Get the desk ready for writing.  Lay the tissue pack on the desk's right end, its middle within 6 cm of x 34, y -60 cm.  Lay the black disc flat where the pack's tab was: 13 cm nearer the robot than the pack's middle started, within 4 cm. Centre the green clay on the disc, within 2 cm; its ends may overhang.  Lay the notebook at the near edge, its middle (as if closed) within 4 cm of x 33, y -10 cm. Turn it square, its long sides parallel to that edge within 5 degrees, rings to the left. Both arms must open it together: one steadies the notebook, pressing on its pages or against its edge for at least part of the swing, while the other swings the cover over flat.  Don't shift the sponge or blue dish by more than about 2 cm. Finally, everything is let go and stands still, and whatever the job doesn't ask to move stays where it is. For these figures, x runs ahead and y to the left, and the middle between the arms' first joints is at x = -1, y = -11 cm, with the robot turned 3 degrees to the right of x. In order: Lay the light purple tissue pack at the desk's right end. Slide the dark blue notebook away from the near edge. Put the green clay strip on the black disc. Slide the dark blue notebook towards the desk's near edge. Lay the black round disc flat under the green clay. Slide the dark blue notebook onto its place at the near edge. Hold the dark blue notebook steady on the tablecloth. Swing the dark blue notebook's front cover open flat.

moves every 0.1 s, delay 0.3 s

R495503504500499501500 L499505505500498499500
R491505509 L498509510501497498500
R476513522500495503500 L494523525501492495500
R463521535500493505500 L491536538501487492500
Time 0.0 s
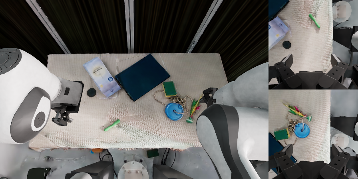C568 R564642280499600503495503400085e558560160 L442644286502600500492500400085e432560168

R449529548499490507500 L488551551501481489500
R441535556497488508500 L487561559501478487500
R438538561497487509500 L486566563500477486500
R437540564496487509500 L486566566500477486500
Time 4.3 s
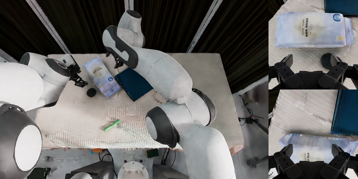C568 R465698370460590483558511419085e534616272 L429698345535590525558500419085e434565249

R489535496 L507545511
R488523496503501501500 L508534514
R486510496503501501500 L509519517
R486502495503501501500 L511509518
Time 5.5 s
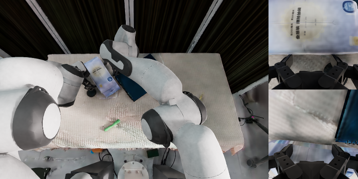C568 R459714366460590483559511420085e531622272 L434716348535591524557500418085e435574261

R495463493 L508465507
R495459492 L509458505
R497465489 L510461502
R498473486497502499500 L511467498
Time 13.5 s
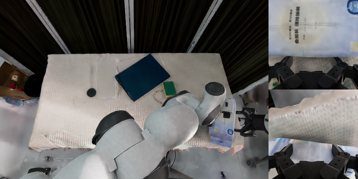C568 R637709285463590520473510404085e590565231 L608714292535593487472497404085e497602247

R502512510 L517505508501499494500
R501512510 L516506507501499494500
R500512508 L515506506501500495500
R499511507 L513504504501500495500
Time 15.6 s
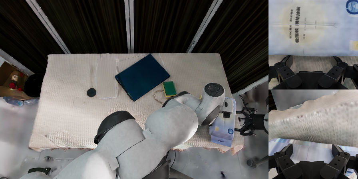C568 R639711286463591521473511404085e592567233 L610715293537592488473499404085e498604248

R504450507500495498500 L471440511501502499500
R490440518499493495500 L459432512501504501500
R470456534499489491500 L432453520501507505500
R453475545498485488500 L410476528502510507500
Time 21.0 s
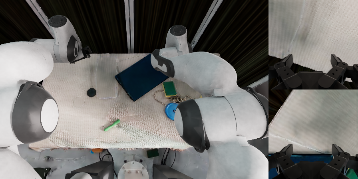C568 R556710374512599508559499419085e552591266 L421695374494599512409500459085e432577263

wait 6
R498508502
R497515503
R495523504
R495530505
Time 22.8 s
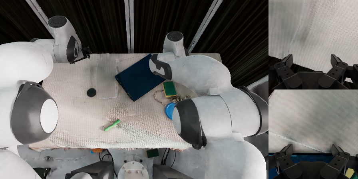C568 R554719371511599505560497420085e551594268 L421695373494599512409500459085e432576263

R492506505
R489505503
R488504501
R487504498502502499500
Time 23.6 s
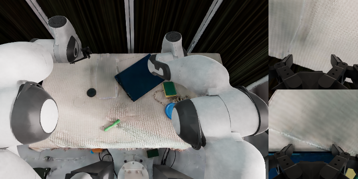C568 R552719372510599507559499419085e550594268 L421695373494599512409500458085e432576263

R467499479501506499500
R465498477501506499500
R466498476501507498500
R467498475501508498500
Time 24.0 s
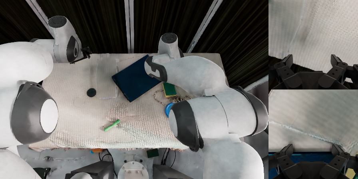C568 R546719370510599506556500417085e548593267 L421695373494599512409500458085e432576263

R469497474502509498500
R471497473502509499500
R472497473502510499500
R472498473502510499500
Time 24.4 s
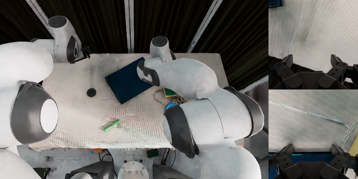C568 R534719363511599505550499414085e542590264 L421695373494599512409500458085e432576263

R474498476501509499500
R476498479502509499500
R482498483502507499500
R487498487502506499500
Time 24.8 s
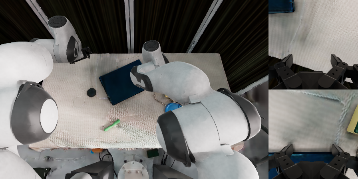C568 R526719357512599504543499410085e538588261 L421695373494599512409500458085e432576263

R493499492502504500500
R497499495502503500500
R504496499
R509493501
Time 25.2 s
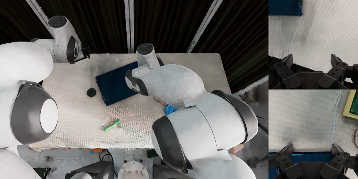C568 R521719353513599504539498408085e536587259 L421695373494599512409500458085e432576263

R510477502
R509462502
R496450486500500501500
R484443468499498501500
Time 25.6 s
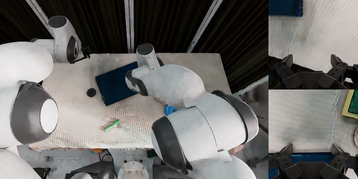C568 R523718353513599504538499407085e536585258 L421695373494599512409500458085e432576263

R468458445497496502492
R456474427497495502492
R451490417496495502489
R450499414497495502494
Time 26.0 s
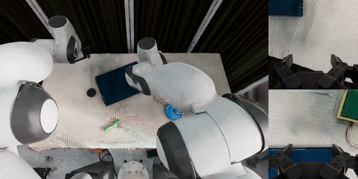C568 R519705351511599506539502408082e537578252 L421695373494599512409500458085e432576263

R452501418499495502492
R453500422500495503495
R454499424500495503492
R454498426500496503495
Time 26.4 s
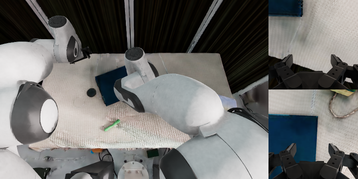C568 R504703330508600502544498410070e536570243 L421695373494599512409500458085e432576263

R454498427501496504492
R453499428501496504495
R456499432501496504492
R458499436500497504500
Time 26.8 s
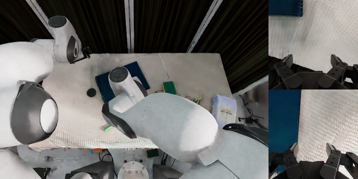C568 R486704305505600500551497414059e534565233 L421695373494599512409500458085e432576263

R469499452500499503500
R478499465500500503500
R489499482500501503500
R496499493501502502500
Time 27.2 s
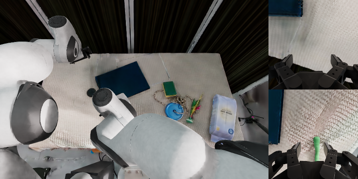C568 R472704285503600499556498417051e532562227 L421695373494599512409500458085e432576263

R499499498501503502500
R500499499501503502500
R500499499501503502500
R499505499500503502500
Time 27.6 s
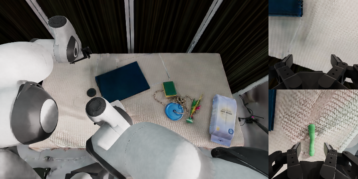C568 R470704281502600499558498418051e532562225 L421695373494599512409500458085e432576263

R499511499
R497523500
R495534501
R494535501
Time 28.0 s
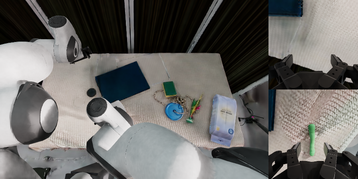C568 R470705280501600500556499417051e531562226 L421695373494599512409500458085e432576263

R495533502
R495526503
R494520505
R493517505
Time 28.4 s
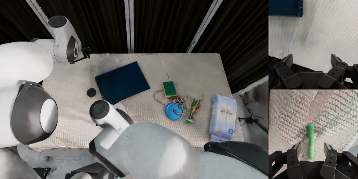C568 R470710280500600499556500417051e530564228 L421695373494599512409500458085e432576263

R492516506
R492514506
R493511506
R493510506
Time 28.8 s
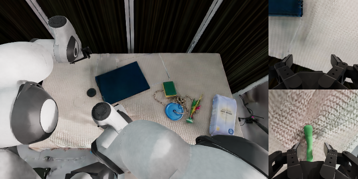C568 R470715279500600499555499417051e527566230 L421695373494599512409500458085e432576263

R493508506
R493508506501501499460
R493508506501501499460
R494507505501501499460
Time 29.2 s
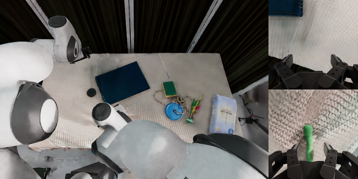C568 R470716279500600499555499417051e527566231 L421695373494599512409500458085e432576263

R496506504500500500462
R498504503500500500472
R500501502500500500481
R501501502500500500484
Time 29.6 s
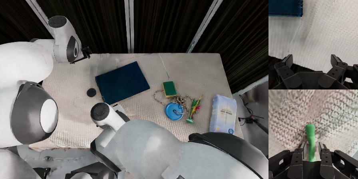C568 R468717280500600499554500416019e525568231 L421695373494599512409500458085e432576263

R501501502500500500484
R501498502500500500484
R501495502
R501487501
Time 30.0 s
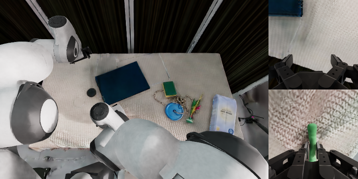C568 R468718280500600499554500416016e525568232 L421695373494599512409500458085e432576263

R502478500
R504471498
R506464496
R508465494
R509468492
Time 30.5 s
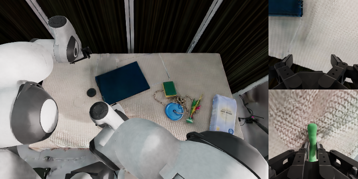C568 R467716281499600500554501416015e525568231 L421695373494599512409500458085e432576263

R510476491
R510483490
R511487489
R511489488
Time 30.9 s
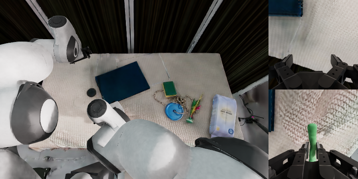C568 R466710283499600502554502416015e527565229 L421695373494599512409500458085e432576263

R511489489
R511489489
R509489490
R506491492
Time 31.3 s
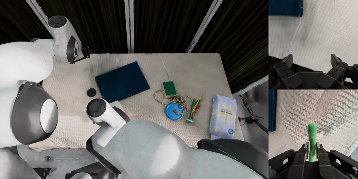C568 R467709283499600501554502416015e528565228 L421695373494599512409500458085e432576263

R504494495
R501498497
hold
R499502501
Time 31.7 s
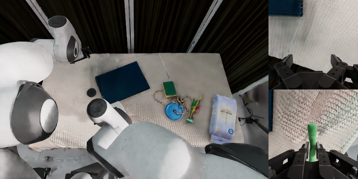C568 R469706280500600500554500416015e530563226 L421695373494599512409500458085e432576263

R498503501
R498503502
R498502501
R498502502
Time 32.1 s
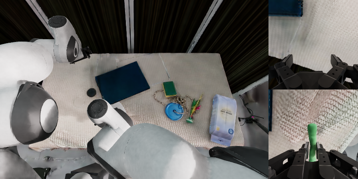C568 R470706280500600500554500416015e531562225 L421695373494599512409500458085e432576263

R498502502
R498502502
R498502502
R505502502 L508501501
R512501502 L516502503
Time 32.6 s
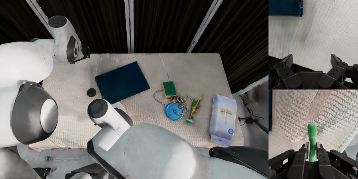C568 R469706280500600499554500416015e531562225 L421695373494599512409500458085e432576263

R532498501 L537505506
R551495500 L556508509
R570490498 L574511512
R583484497 L584513513500501500500
R589480495503500502490 L587516514
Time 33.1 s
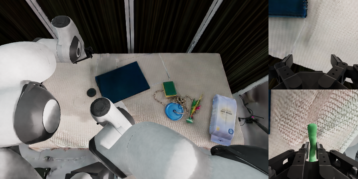C568 R473707280501600498555498416015e533562226 L426696374494599512409500458085e434577264

R590479493504500502490 L585518515499502501500
R589479491504500502490 L575525515
R588480490504499502490 L566532515
R587481491504499502490 L546531513
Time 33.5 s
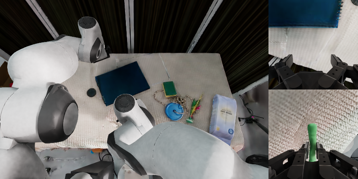C568 R500705282502600496554496416015e543557221 L456700378495599513408501460085e444582267

R586482491504499502490 L530527511
R586482492504499502490 L513516509
R586483492504499501490 L503506507
R580484492504499500490 L498500505
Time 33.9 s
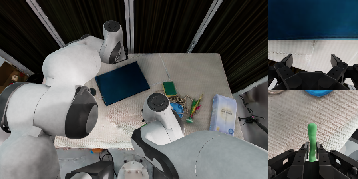C568 R526701281501600496554496416015e554553212 L475709380495599513408500461085e451590271

R574485491503498500490 L497497503
R555488491 L497497502
R538490491 L497498501
R519493492 L497499500
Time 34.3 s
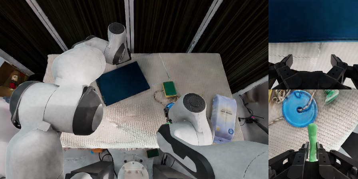C568 R552698281500600499553499415015e562552204 L476711382495599513408500461085e453593273

R507495492 L498500500
R502497492
R501498493
R501498493
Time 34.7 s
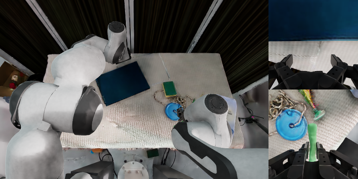C568 R561696281499600500554500416015e565551200 L476710382494599512408500460085e453593273

R501497493
R501497494
R500497496
R499498498
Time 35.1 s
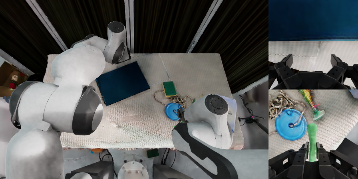C568 R561696280500600500555500416015e565551199 L476711382494599512408499460085e452593273

hold
hold
hold
hold
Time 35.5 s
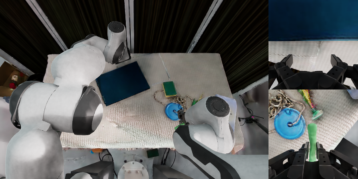C568 R562695279500600500556500417015e566551197 L476711382494599512408499460085e452593273

hold
hold
hold
hold
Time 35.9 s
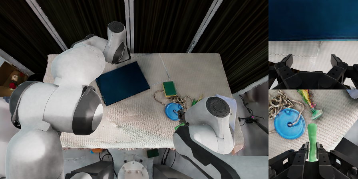C568 R562695279500600500555500416015e566551196 L476711382494599512408499460085e452593273

hold
hold
hold
hold
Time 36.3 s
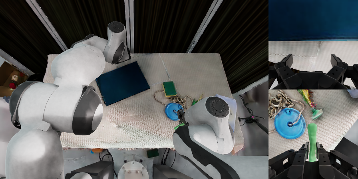C568 R561695279500600500555500416015e566551196 L476711382494599512408499460085e453594273

L501507499
L502515498
L503522497
L504527497501499499500
R501500502 L505524498
R501500502 L505520499
R500500502 L504512500
L503505502
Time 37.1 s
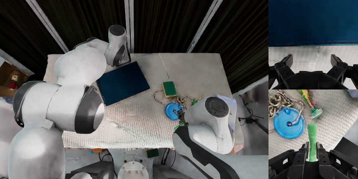C568 R561695279500600500555500416015e566551197 L476716380494599510408498461085e453596274

L502500503
L502500503
L503499500
L504499497
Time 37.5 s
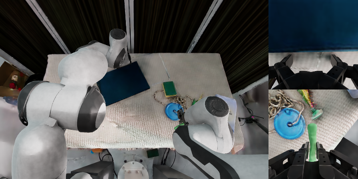C568 R562695279500600500555500416015e566551197 L476720379494599510408498461085e453598275

L505499492
L506498488502501500500
L507497484
L507496481501502500500
L509495476500504500500
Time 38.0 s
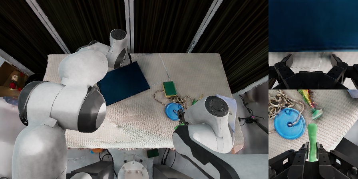C568 R561695279500600500555500417015e566551197 L477720380494599511408499460085e454598275

L510494471500505500500
L513494463500508500500
L516494456499511499500
L517494449499513499500
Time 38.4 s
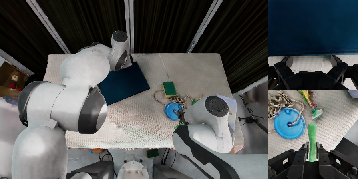C568 R561695279500600500555500417015e566551197 L480720378494599513407499463085e455596274

L517494446499514499500
L515493443499515499500
L513493442499515499500
L511493440498516499500
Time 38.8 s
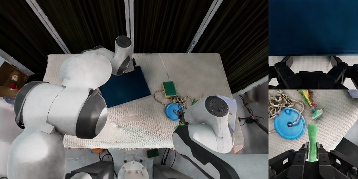C568 R561695279500600500555500417015e566551197 L485720369495599514404499472085e456591271

L509493440499516500500
L507493440499516500500
L506492440499516500500
L503492440499512499500
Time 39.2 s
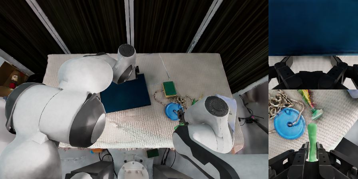C568 R561695279500600500555500417015e566551197 L490720357497599514401500485085e456585267

L499492439499509499500
L496493439499506500500
L495493439499505500500
L494493439499503500500
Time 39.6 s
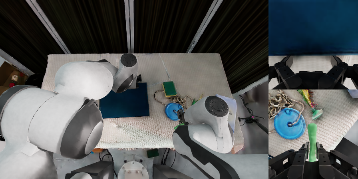C568 R561695279500600500555500417015e566551197 L493720347499599514400500495085e456580263

L493493440
L492494440
L492495440500500500500
L492496445
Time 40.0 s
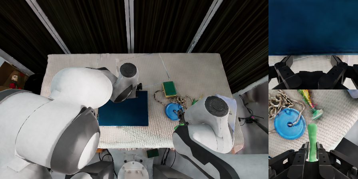C568 R561695279500600500555500417015e566551197 L494719332500599514400500501085e456574257

L492496449
L492496459
L493496467
L493496475
